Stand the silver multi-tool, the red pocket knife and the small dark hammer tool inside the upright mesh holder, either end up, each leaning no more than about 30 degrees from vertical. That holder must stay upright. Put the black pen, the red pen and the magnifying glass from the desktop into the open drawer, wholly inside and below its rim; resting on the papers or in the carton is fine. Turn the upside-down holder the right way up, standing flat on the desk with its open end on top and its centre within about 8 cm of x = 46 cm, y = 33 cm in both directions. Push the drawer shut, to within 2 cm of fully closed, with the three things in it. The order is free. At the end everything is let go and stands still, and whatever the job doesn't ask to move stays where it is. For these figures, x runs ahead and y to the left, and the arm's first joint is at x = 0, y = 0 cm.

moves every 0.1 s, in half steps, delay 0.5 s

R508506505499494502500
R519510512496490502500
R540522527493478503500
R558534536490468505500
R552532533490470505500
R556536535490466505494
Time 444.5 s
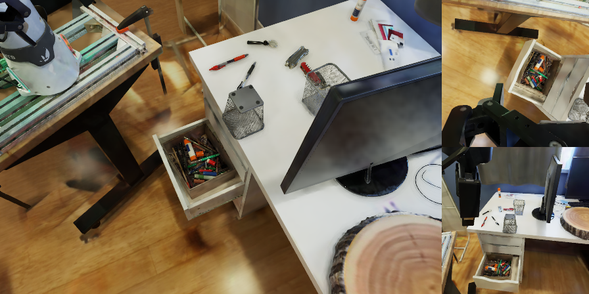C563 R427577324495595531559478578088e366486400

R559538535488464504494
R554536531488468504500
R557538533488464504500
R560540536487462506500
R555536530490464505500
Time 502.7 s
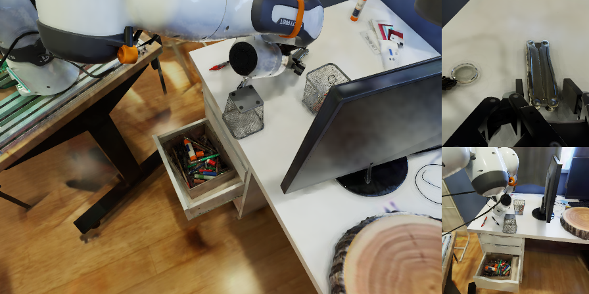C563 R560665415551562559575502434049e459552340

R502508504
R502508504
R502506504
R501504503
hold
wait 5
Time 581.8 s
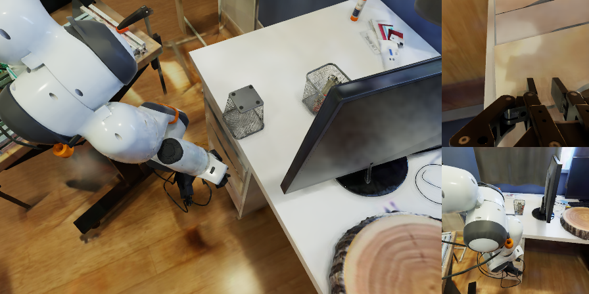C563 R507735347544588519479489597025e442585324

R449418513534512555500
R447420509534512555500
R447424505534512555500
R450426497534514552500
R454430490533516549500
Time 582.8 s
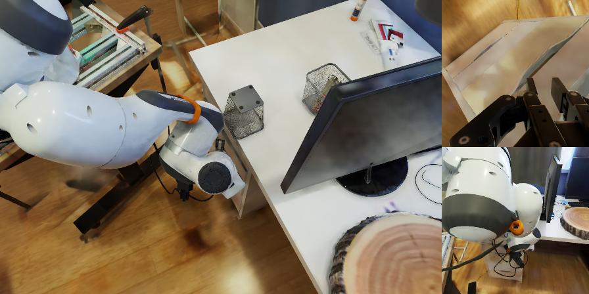C563 R500710351501584554514446583025e432560312

R453440473540534530500e448504474
R452442472541536528500
R450442471541538526500
R451444469542540524500
R453442470543540525500
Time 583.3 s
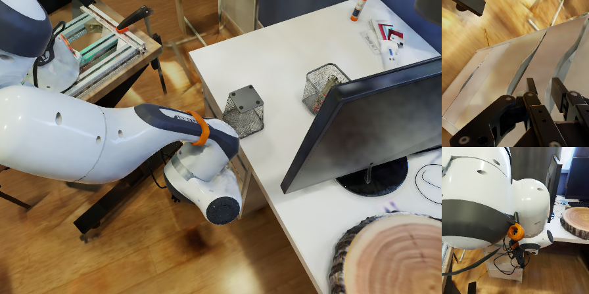C563 R496698349494569572536434566025e428559310

R453440470543540525500
R454440471543540525500
R456438472544540523500
R456438472544540523500
R458438476544540523500
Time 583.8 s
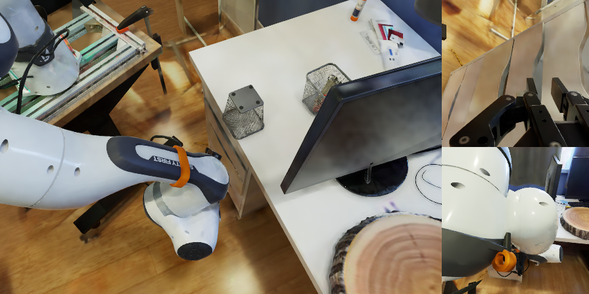C563 R491688344505549587556427539025e418560305

R458436481544538523500
R460434489545538526500
R463434495545538526500
R469434504544536528508
R472432511544536528508e434464499
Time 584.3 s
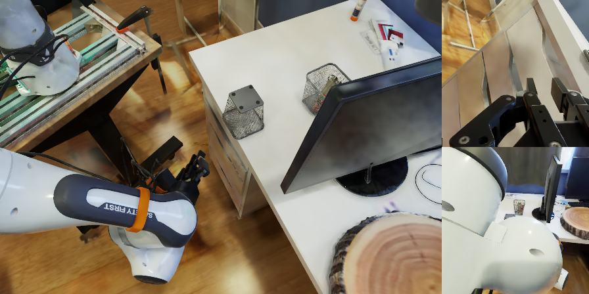C563 R487679339525528593569427504025e405562302

R477430518543536529516
R481432523540536530510
R485434528538534533519
R488432535537534535511
R493430538537534535520
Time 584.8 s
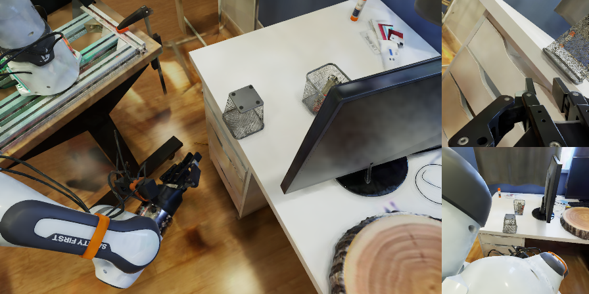C563 R485670335548509587572438468030e392563300

R495428542537534535512
R497428543537534535521
R496430545537534535513
R496432545537532535524
R496432545538532533518
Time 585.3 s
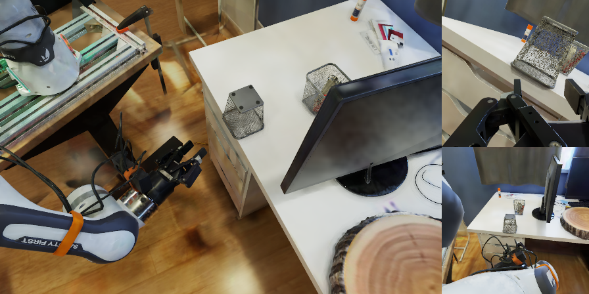C563 R489661337568497573565458437054e383560301

R496446540531524526511
R495460535520514520500e485456509
R496474526513508513500e497464505
R497482519508504510500
R495486516505502508500
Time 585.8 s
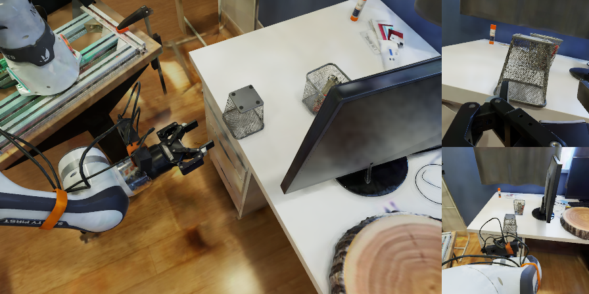C563 R495651343585496552551484416082e375554302

R497490517503498507500
R498492515
R499494516
R500496514
R495496511
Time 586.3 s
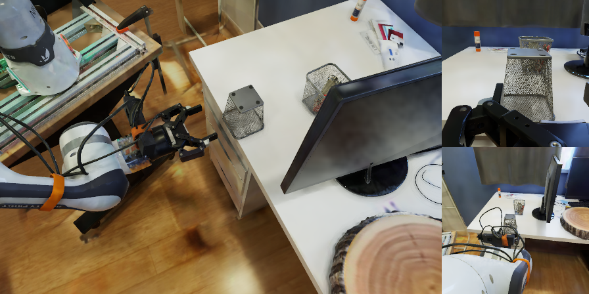C563 R498647348590498543543499410088e372552303

R493496507
R491496504
R489496503
R489494503
R489494503
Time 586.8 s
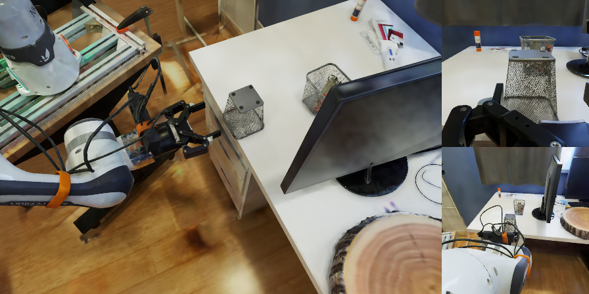C563 R500646350590499543543499410088e374552303

R489494503
R489494503
R489494503
R489496503
R490496501
R491496499
R494498498
R494498498
R494498498
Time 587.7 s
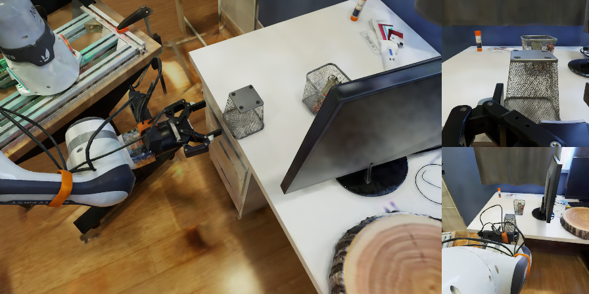C563 R500646350590499544544500410088e374552303

R496498500
R495498497
R495498497
R495498497
R495498497
R497498498
R497498498
R496498500
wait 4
R518498509
R538496519
R564496533
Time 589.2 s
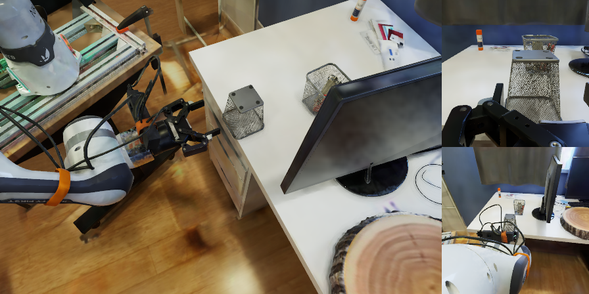C563 R500646350590500544544500410088e375550303

R583500545
R590504549
R585510542497496498500e565550487
R573518530e559552490
R562526518
R553528510
R545526507
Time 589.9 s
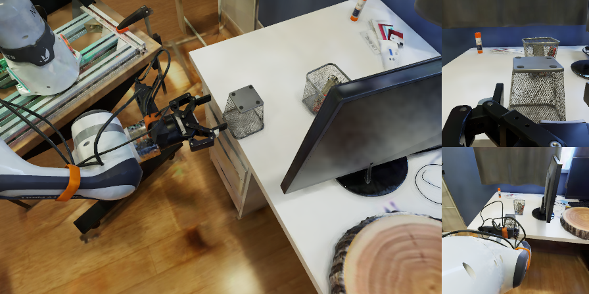C563 R505644354590500544544502410088e378551302

R542524505
R541522507
R540520508
R540520508
R537520509e533528500
